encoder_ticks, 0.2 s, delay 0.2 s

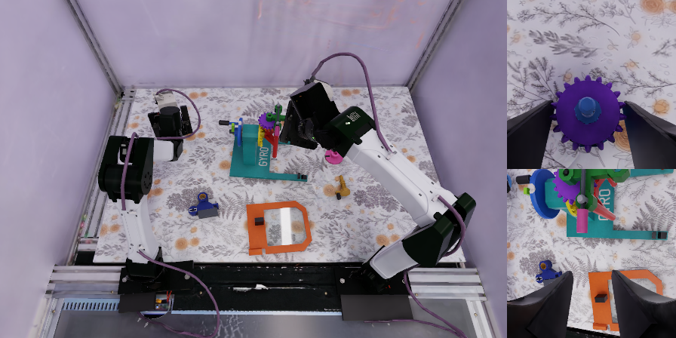R joints 39 86 93 -56 14 45, 309 -65 286, 67 23 -71, -4 -94 -35, 40. L joints -10 118 61 28 -21 -9, 527 323 64, 87 29 -40, 31 -95 -1, 67. Camera -194 15 965, 51 2 -86, 1 -100 -1
2495,3031,3107,1414,2211,2558,40,1937,3390,2746,2368,1809,1946,67

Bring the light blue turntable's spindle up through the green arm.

2495,3031,3107,1414,2211,2558,41,1938,3360,2755,2336,1812,1942,26
